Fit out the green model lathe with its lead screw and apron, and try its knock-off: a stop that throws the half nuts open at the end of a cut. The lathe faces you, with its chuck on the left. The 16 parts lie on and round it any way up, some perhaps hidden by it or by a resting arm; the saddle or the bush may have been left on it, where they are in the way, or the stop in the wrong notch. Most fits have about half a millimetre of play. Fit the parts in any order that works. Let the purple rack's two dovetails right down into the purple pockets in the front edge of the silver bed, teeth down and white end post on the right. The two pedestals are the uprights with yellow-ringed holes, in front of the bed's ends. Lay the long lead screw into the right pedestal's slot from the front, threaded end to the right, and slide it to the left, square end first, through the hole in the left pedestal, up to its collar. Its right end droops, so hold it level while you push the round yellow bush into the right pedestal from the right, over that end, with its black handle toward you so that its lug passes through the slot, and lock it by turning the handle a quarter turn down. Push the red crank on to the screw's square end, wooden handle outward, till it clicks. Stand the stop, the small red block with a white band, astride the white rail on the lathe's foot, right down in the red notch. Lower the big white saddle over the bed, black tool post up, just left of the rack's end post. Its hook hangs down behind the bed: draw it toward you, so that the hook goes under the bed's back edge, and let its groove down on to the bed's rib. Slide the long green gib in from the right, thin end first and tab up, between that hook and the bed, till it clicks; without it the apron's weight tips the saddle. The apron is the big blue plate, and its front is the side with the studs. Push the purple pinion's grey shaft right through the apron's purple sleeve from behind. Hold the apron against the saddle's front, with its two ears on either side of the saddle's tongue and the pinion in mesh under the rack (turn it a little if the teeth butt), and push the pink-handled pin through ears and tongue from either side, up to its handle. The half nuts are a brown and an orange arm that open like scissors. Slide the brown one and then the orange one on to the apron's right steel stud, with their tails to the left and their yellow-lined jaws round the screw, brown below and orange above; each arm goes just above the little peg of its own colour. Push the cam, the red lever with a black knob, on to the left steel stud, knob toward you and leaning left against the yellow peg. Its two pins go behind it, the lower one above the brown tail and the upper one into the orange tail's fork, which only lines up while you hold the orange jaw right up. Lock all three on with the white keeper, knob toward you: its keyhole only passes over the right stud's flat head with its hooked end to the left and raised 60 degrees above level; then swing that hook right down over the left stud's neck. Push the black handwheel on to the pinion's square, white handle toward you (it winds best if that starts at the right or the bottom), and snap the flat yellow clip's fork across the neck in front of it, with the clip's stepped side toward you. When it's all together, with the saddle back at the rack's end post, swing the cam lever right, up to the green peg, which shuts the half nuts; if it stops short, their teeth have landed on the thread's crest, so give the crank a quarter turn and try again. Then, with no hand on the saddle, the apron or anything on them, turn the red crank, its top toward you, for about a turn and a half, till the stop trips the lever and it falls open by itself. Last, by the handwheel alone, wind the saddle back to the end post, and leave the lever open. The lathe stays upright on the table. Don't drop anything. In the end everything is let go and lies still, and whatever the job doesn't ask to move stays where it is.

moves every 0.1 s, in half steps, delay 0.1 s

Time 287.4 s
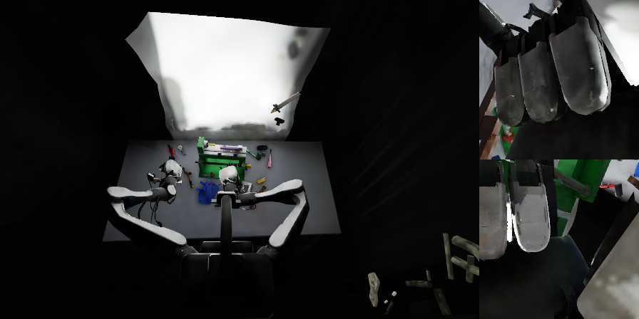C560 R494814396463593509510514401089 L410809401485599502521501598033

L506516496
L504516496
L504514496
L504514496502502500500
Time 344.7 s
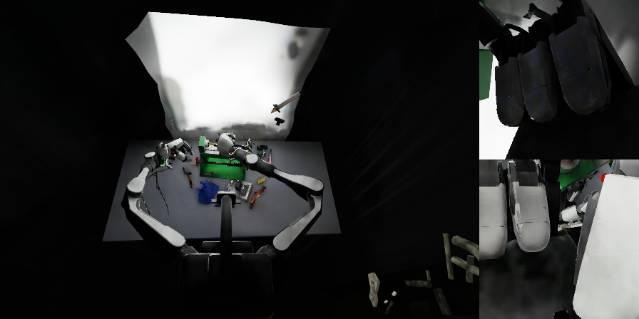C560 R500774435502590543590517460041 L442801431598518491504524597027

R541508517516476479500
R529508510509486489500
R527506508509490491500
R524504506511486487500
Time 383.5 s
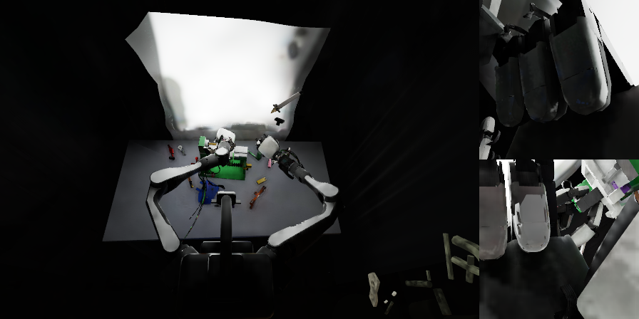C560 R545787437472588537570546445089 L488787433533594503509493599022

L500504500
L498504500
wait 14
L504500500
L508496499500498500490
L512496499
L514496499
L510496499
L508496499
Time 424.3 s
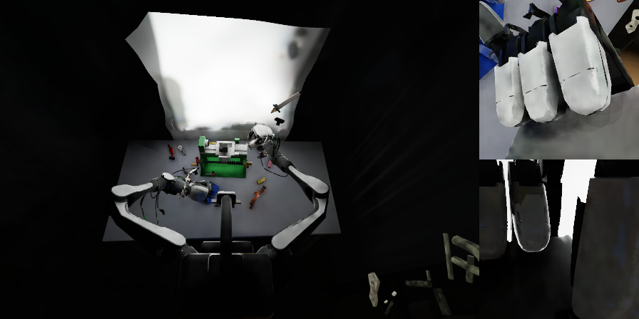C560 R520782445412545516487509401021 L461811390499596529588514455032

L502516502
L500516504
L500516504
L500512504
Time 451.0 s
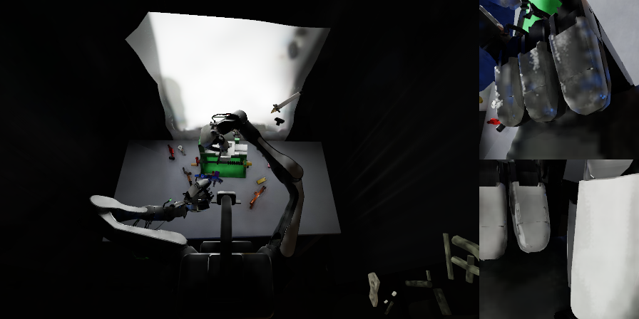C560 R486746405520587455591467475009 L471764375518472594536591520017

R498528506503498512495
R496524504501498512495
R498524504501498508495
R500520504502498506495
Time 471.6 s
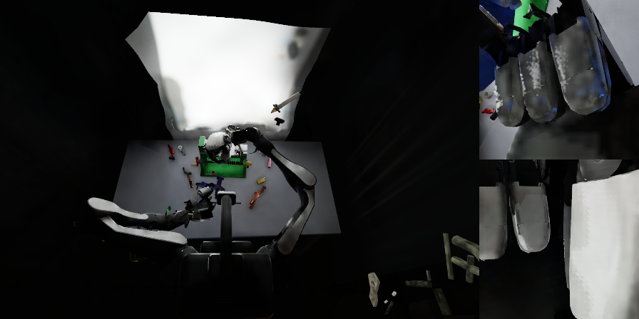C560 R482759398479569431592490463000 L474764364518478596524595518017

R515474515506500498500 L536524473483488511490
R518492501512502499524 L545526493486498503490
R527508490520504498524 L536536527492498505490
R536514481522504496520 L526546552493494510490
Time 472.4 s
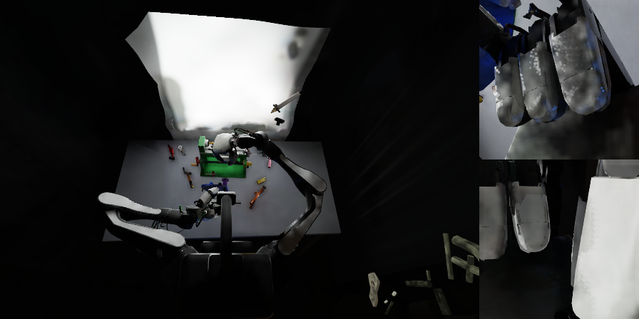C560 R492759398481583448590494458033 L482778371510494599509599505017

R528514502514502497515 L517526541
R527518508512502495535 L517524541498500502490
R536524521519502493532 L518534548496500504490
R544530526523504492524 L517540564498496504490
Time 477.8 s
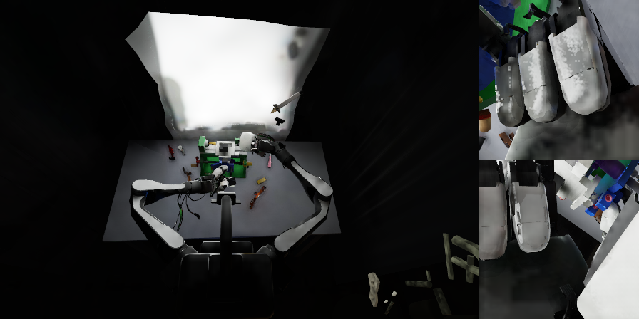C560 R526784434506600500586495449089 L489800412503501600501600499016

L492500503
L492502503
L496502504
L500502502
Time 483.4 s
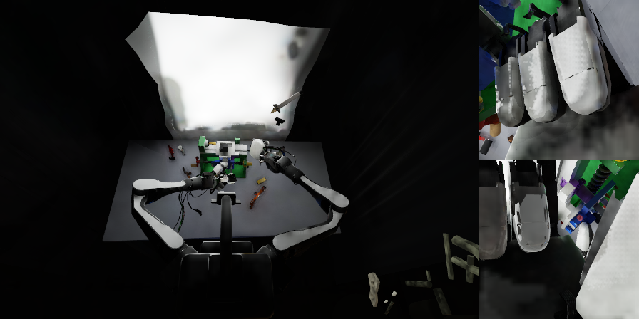C560 R544783425518595525578502438062 L490799415503501600501600499016

R554528496529484486478
R543534519525476488479
R538540533523472488488
R529550542517470489494
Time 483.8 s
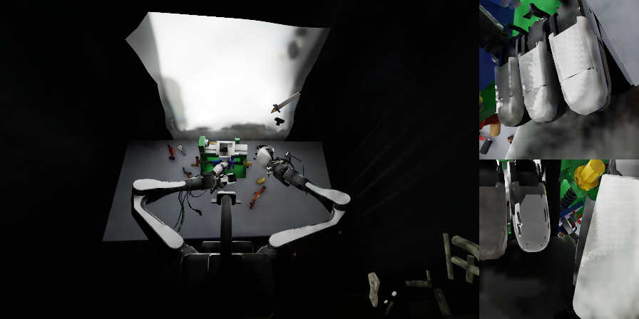C560 R553790426521587545587503451033 L490799415503501600501600499016

R515558545511468493500
R503562538502468494500
R498560528498474496500
R496550522498478496500
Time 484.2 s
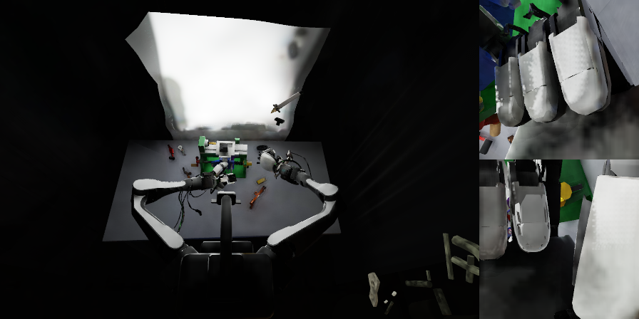C560 R554801432515585551596500471032 L490799415503501600501600499016

R499528514498488498500
R499522508496492498500
R496524502494492498500
R500524504494492498500
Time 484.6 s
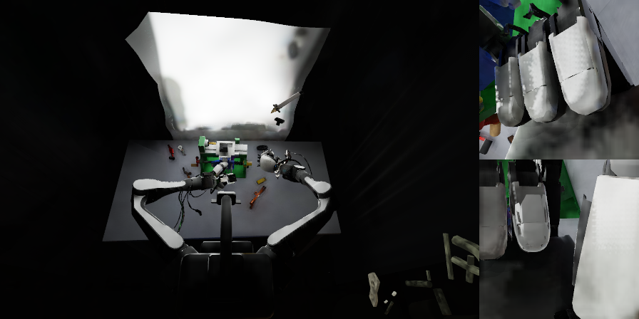C560 R554807434513586550598497479032 L490799415503501600501600499016

R496522502494494498500
R496518502496494498500
R498516502496494498500
R498516502496496498500
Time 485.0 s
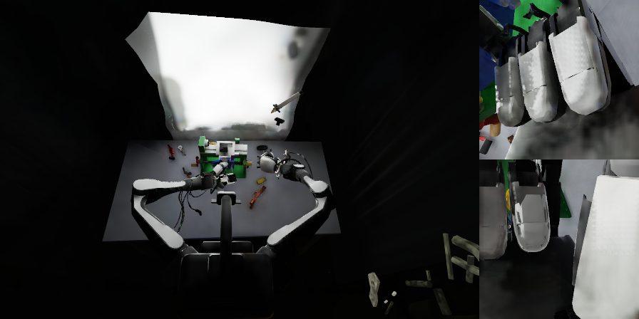C560 R553811434512588547599495484032 L490799415503501600501600499016

R498514502496496498500
R498512500
R498506500
hold
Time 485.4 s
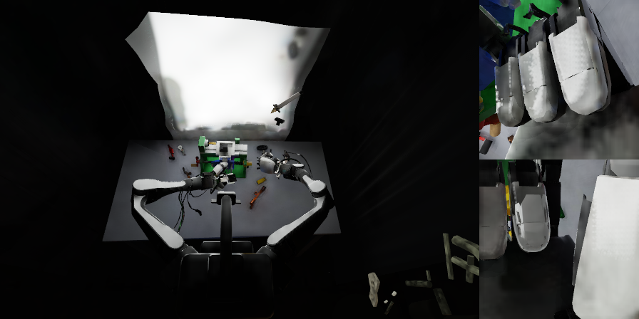C560 R553813434512588545599494486032 L490799415503501600501600499016

hold
hold
R502518500
R502534500
R500538498
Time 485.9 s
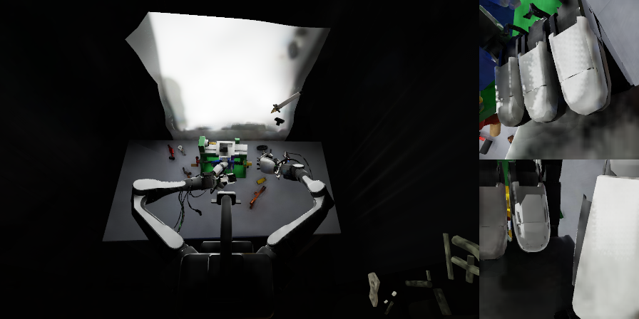C560 R553816434512588546599494486032 L490799415503501600501600499016

R498532498500498500500
R498524500
R502520500
R502516500
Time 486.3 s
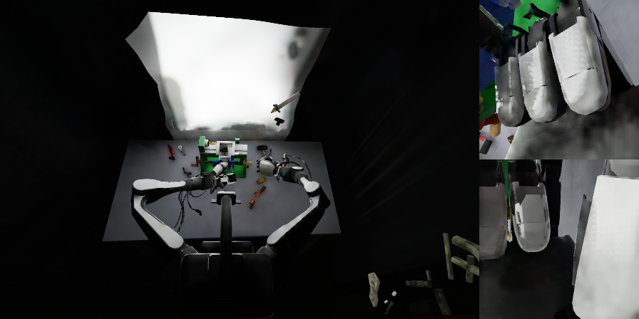C560 R553821434512588546599494487032 L490799415503501600501600499016

R500514500
R500516500
R500516500
R500510500
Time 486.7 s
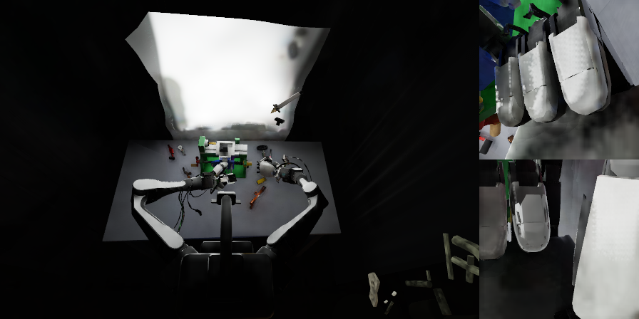C560 R553824433511588546599494487032 L490799415503501600501600499016

R500504500
hold
R498504498
hold
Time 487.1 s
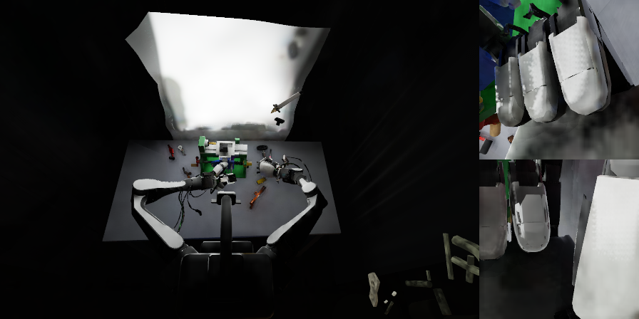C560 R553824434511588546599495487032 L490799415503501600501600499016

R498502498500500500470
R500502500500500500470
R502500500500500500484
R500498500500500500490
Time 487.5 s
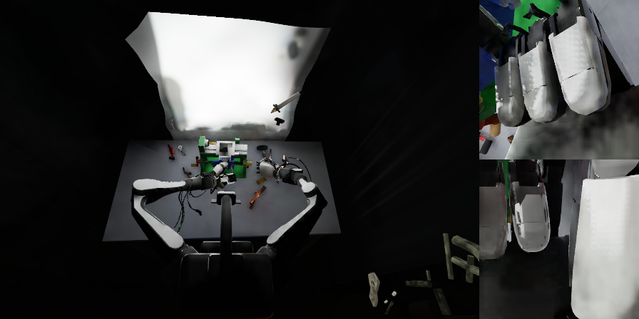C560 R553825433511588546599495487014 L490799415503501600501600499016

R500498500500500500490
R502498502500500500490
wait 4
R500486500
R498474498
R500454500
R502440502
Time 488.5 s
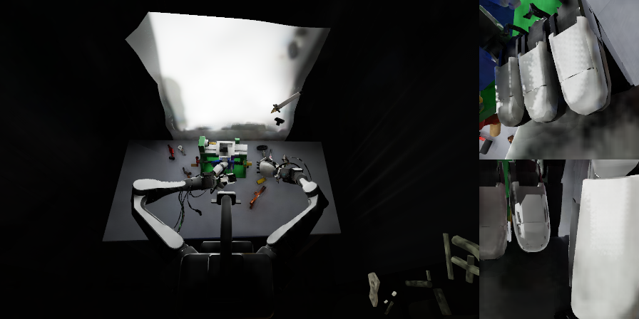C560 R553821433511589545599494487014 L490799415503501600501600499016

R502456502
R504478502
R502496500
hold
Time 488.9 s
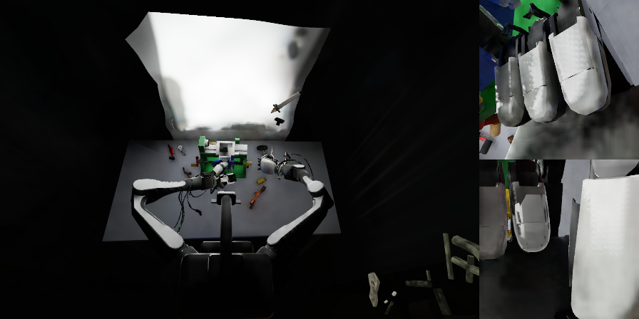C560 R554815434512588546599494487014 L490799415503501600501600499016

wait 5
R500488500493510511490
R502478502486522521490
R502470504486526525490
R506464506488528525490
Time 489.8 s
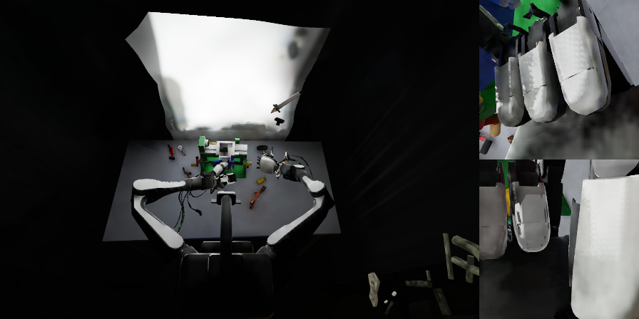C560 R553813433505593537597504475014 L490799415503501600501600499016

R504468502488526525490
R500468500488526527490
R498470500488524527490
R500470500488524527490
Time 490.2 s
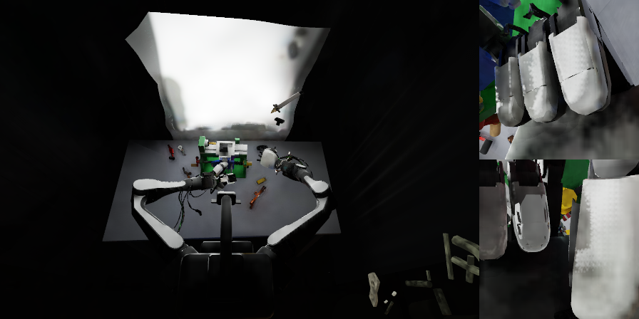C560 R553807434493596528588519457014 L490799415503501600501600499016

R500470500488524527490
R500470500488524527490
R500472500488524527490
R500474498488524529490
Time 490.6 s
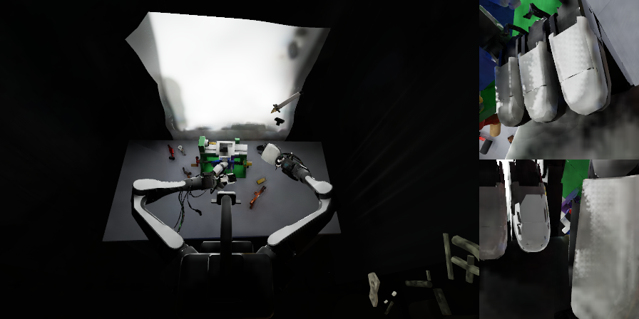C560 R552802434478595522574531440014 L490799415503501600501600499016

R500474496488522529490
R500474496488522529490
R502476498486522529490
R502478496486522529490
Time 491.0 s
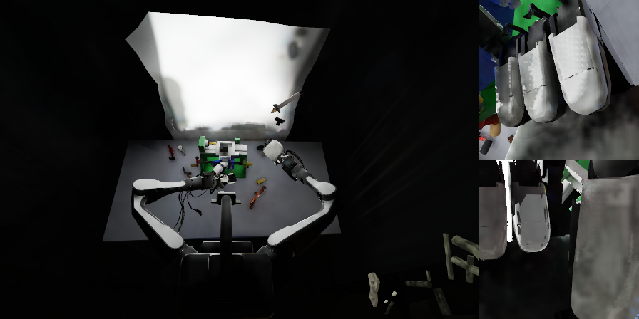C560 R552798433461590518555538426014 L490799415503501600501600499016

R502478496488522527490
R500480494486522527490
R499482492486520529490
R499484492486520529490
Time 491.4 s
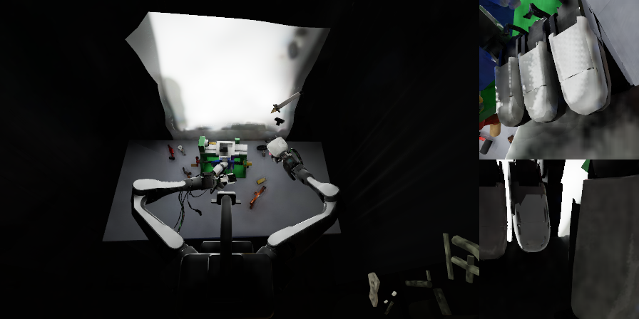C560 R552794433446583516534539415014 L490799415503501600501600499016

R501486492486520529490
R499486490484520529490
R499488490484520529490
R497488490484520531490
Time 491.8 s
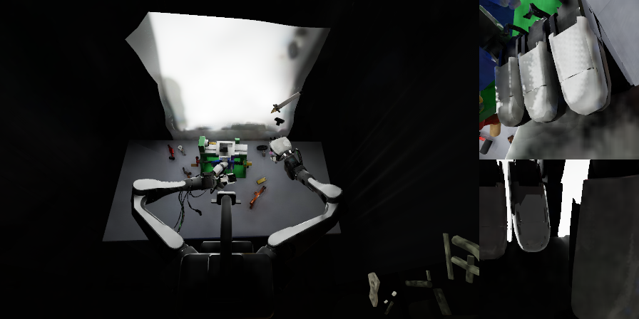C560 R552792431432571517513534407014 L490799415503501600501600499016

R497490488484518529490
R495490488484518529490
R495492488484518529490
R493494487484516529490
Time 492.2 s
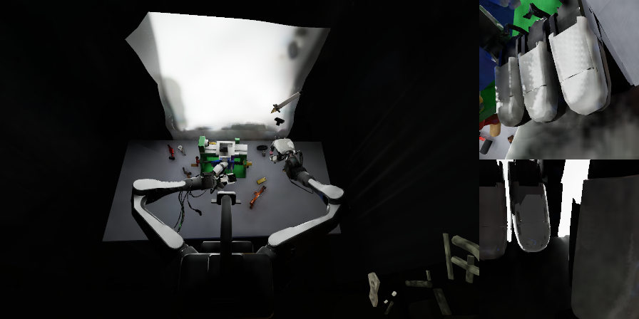C560 R551791429421558519494523403014 L490799415503501600501600499016

R497496490489510517490
R500496496496504506490
R500496500
hold
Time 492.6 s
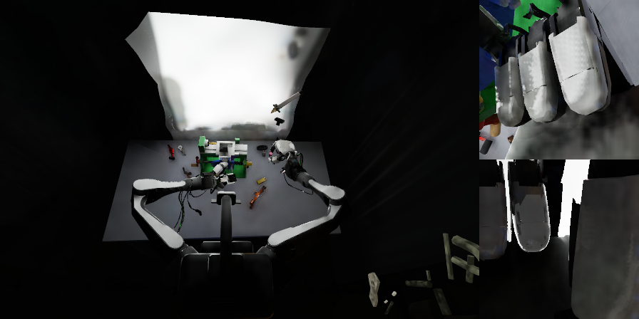C560 R550791427417552519488517402014 L490799415503501600501600499016

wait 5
R496498494493506511490
R493496489486514525490
R489498483482516531490
R487500481480514530490
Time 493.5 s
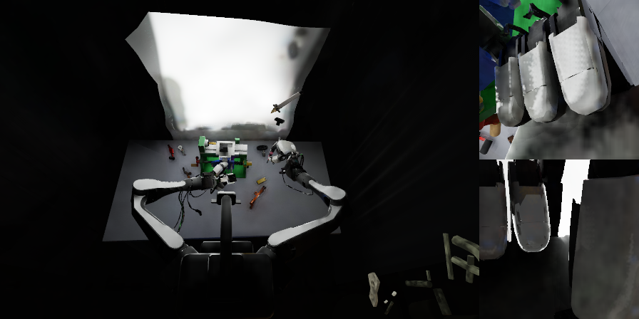C560 R549789426412541524477508403014 L490799415503501600501600499016

R486502479480514529490
R485500481480514529490
R483500481480514530490
R484500479480512530490
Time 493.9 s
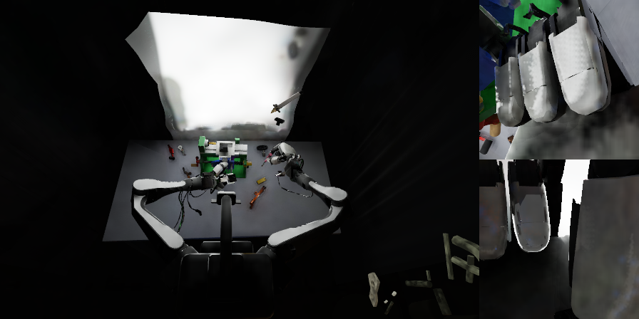C560 R547789423408525529467488406014 L490799415503501600501600499016

R484500479480512530490
R483500481480512530490
R483498481480514530490
R481498480480514530490
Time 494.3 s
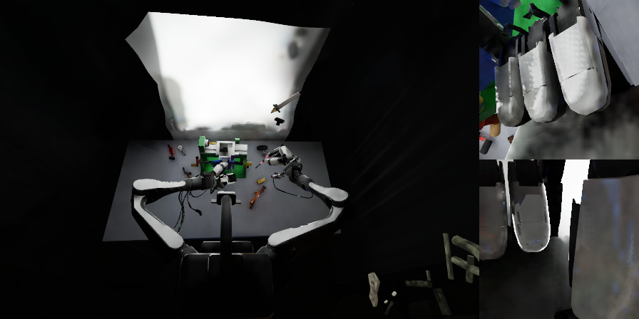C560 R543788420407508537463468413014 L490799415503501600501600499016

R482498478482512531490
R482500478482512531490
R483500481480512530490
R483498483480512530490
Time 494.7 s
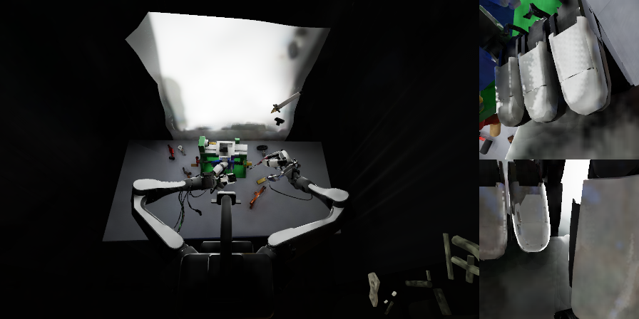C560 R540787417412492546464448422014 L490799415503501600501600499016

R483498483480512530490
R485498483480512530490
R485500483480512530490
R487500483482514531490
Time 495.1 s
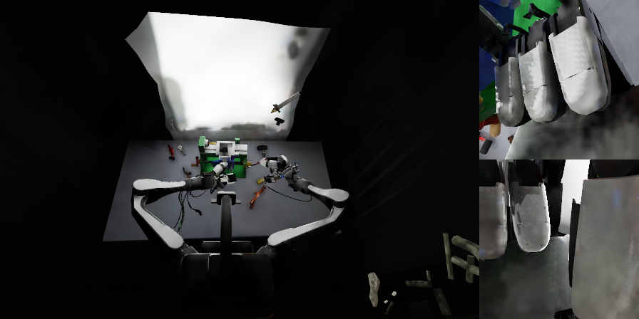C560 R538786415420480557471431434014 L490799415503501600501600499016

R487500483482514529490
R487502483480512529490
R489502485480514530490
R491504485480514530490
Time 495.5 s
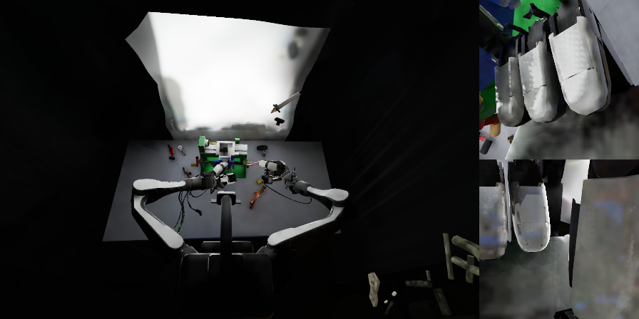C560 R536785413433471568481418446014 L490799415503501600501600499016

R491506483480514529490
R493508483478514528490
R495510484478514528490
R495510484478514526490
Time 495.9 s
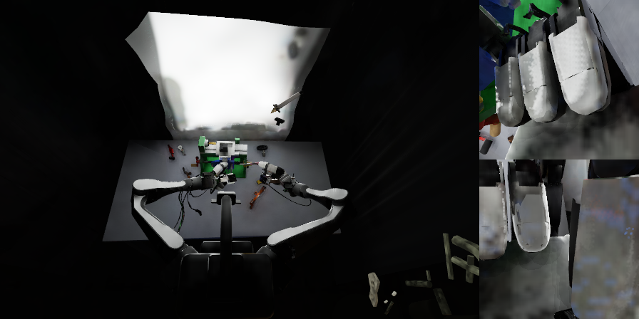C560 R535785411449469580495408461014 L490799415503501600501600499016

R495510488487508515490
R497504492496502506490
R498504496
R498504498
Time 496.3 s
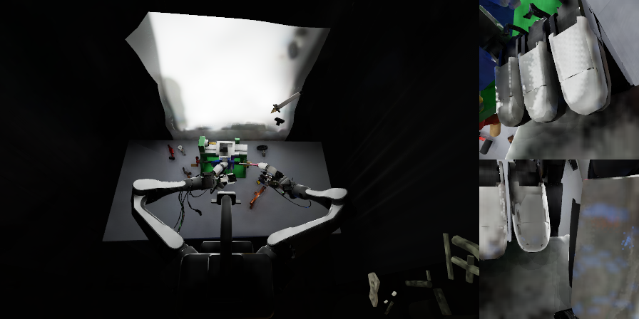C560 R534786409454470583500406466014 L490799415503501600501600499016

hold
hold
R496482502501498514490
R489460507502496528490
R488488521486492521490
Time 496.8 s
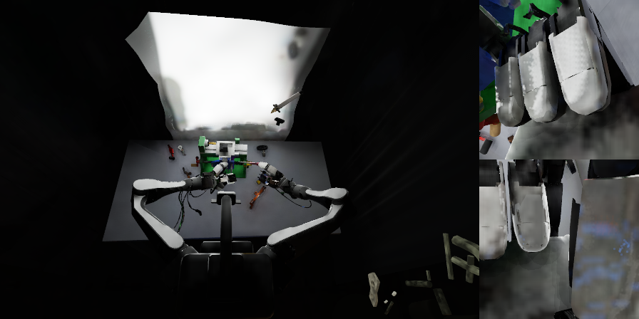C560 R533783409457465583511407466014 L490799415503501600501600499016

R491520539473490510490
R500534556466494503490
R500540556466496495490
R501530538479496492490
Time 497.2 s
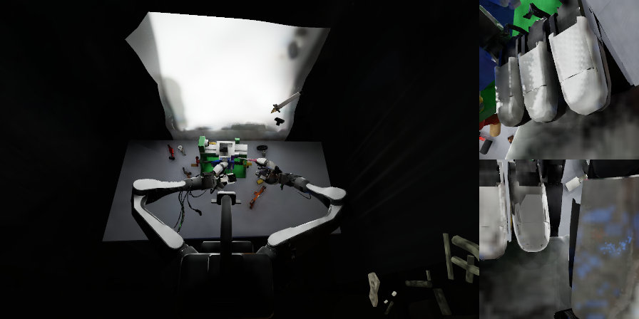C560 R532788417454481587516402487014 L490799415503501600501600499016

R496520532476496496490
R490520531468494496490
R492512525476496496490
R485506513476494496490
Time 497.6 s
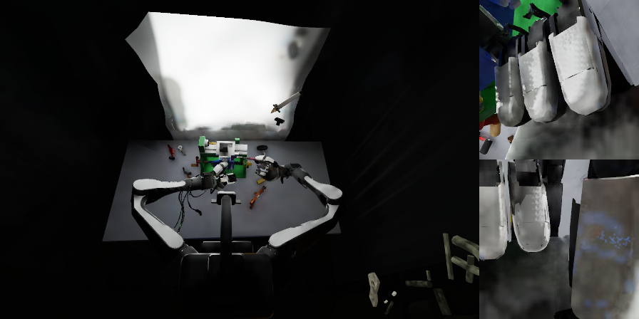C560 R530791422451497587513401504014 L490799415503501600501600499016

R480504502472490496490
R484502501478492496490
R490504495486496495490
R495508490491498491490
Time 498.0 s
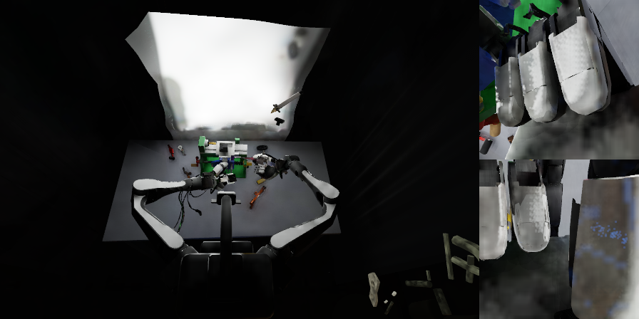C560 R528792422447511584509402519014 L490799415503501600501600499016

R495508488491498489490
R493506487493498491490
R489504485492498493490
R491504485492498493490
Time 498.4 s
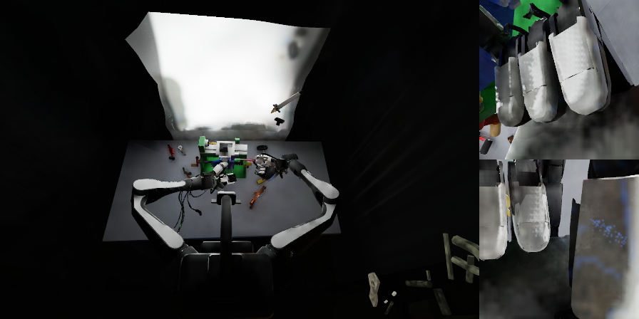C560 R528794420448519583502403524014 L490799415503501600501600499016

R493500491496496496490
R494500498
hold
hold
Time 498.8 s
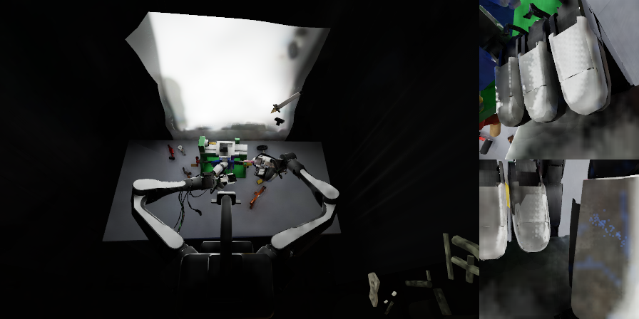C560 R528794419448522582500403526014 L490799415503501600501600499016

hold
hold
R492498499500500502490
R486498501500502504490
R484498501500502504490
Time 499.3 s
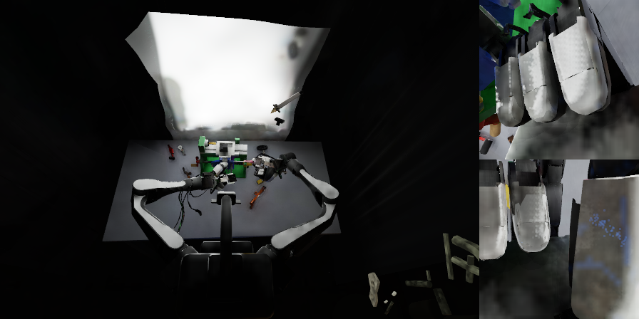C560 R527794419448522582500403526014 L490799415503501600501600499016

R484500501502500504490
R488500501
R494500500
hold
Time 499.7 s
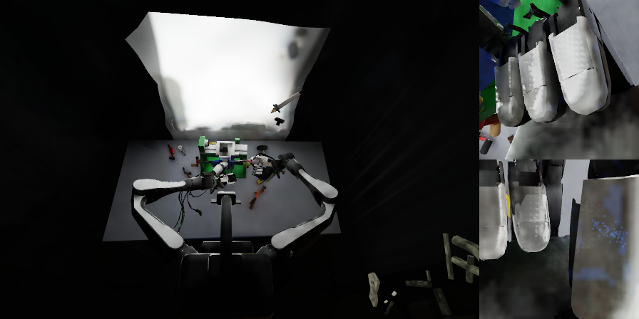C560 R525794419447520583502403525014 L490799415503501600501600499016

hold
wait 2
R496502500498500498490
R492502499498498494490
R494502502
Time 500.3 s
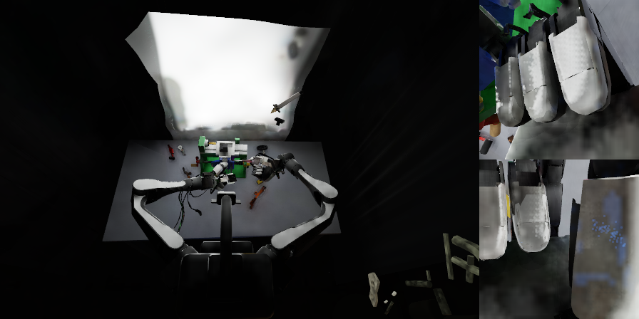C560 R524794419448521582500403525014 L490799415503501600501600499016

R496500504
R498498504
R498498502
R498496500
